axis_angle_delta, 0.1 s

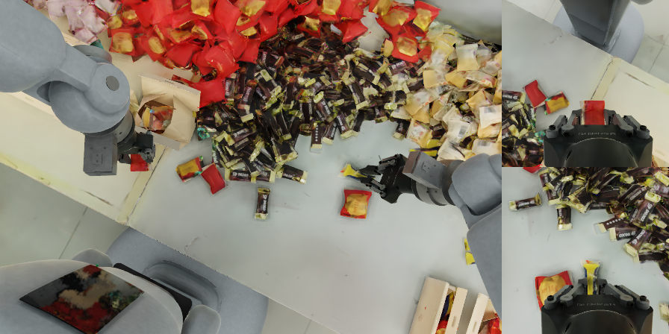R 428 -263 16, -2 47 -88, 100 5 0, 14. L 245 136 105, -13 -6 -99, -47 88 0, 36. Camera 211 -116 960, 14 7 -99, 44 -90 0

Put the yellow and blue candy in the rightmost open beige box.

right position: 0.0 -0.1 -0.1; rotation: 0.03 -0.13 -0.99 0.1; gripper: 0.2
left position: 0.0 0.0 0.0; gripper: 2.9
